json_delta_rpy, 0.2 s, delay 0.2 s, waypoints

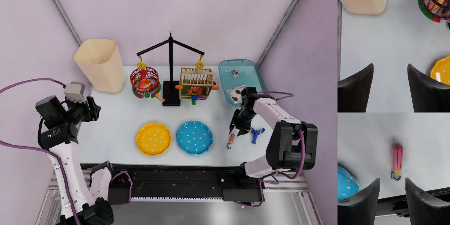R 227 -303 67, 5 2 -100, -43 -90 -4, 35. L 250 352 272, 89 -10 -44, -11 -99 0, 48. Camera -123 9 849, 51 3 -86, 1 -100 -3

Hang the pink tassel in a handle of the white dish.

{"right": {"position": {"x": -10.6, "y": -0.4, "z": -2.2}, "rotation": {"roll": -1.2, "pitch": 2.7, "yaw": -0.1}, "grip": 0.42}, "left": {"position": {"x": -1.3, "y": 1.6, "z": 13.5}, "rotation": {"roll": 0.0, "pitch": -1.3, "yaw": -1.5}, "grip": 0.57}}
